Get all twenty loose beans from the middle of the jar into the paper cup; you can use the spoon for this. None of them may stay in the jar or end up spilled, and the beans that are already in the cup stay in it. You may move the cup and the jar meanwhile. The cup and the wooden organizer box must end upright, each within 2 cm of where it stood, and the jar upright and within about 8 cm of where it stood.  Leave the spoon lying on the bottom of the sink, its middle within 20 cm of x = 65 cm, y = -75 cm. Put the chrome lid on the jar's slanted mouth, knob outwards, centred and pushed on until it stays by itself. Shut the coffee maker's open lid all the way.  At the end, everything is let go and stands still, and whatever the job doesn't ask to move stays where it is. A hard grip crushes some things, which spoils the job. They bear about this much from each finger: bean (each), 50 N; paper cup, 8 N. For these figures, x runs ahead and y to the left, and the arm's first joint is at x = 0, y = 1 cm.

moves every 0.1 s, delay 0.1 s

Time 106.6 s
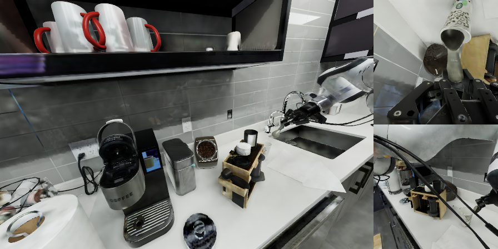C519 R645575427419558510507527404028e644516317

R531509512499504482490
R536509512499505480490
R529508511499504484490
R532507511499504483490
R536508512500505481490
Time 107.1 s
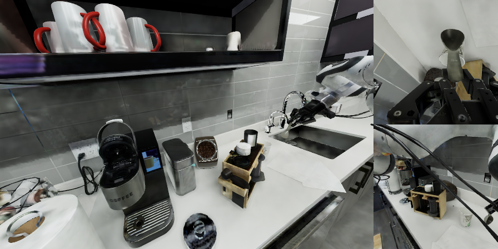C519 R658578429434573515508527404028e643516317

R529507511500504484490
R532507511500504482490
R536509511500504480490
R529507510500504484490
R531510511500504483490
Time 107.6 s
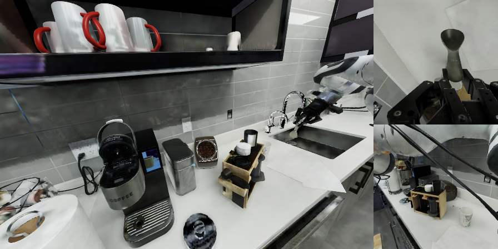C519 R671581431452586519509527404028e641515317

R535514511500505481490
R530514509500504484490
R532518510500504483490
R536521510500505481490
R532520509500504483490
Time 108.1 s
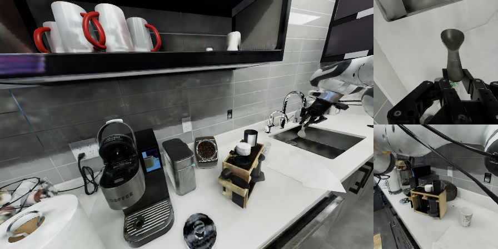C519 R683584434471593523511527404028e639515317

R533523509500504483490
R535525510500504482490
R533524509500504483490
R534528509501504483490e491512511
R534531509501503482490e491513512
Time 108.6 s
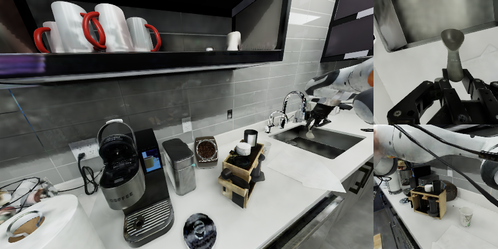C519 R696591436492596526511527404028e636517319

R533531508501503483490
R532534508501503484490
R531536509501503485490
R530535509501503485490
R523527508500503488490
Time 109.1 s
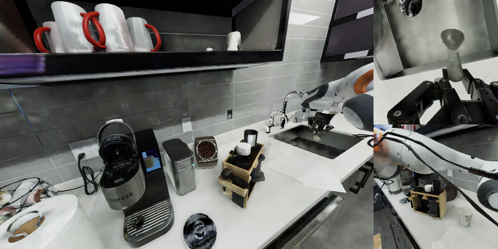C519 R708602437512595528513526404028e633521322

R519523507500502490490
R517518507500502491490
R516515507501502492490
R515513507501502492490
R513512507500502493490
